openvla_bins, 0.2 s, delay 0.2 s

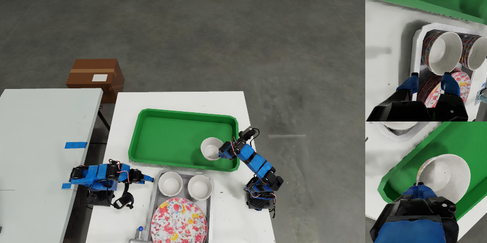R 157 132 833, -21 33 92, -68 -73 10, 2. L -151 238 797, 56 43 71, 83 -31 -47, 39. Camera 934, -1 -53 -85

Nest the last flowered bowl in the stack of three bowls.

122 144 117 128 116 111 0 128 128 128 128 128 128 89
